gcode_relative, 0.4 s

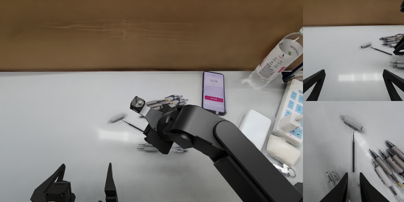R 541 80 32, 25 43 -87, 86 -52 0, 20. L 440 225 79, 93 -2 -37, -2 -100 -1, 99. Camera 384 106 485, 48 -7 -87, -5 -100 5

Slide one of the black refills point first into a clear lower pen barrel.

T1 G91 G1 X-1.1 Y1.3 Z-11.2 A0.0 B0.1 C0.0 S19.0
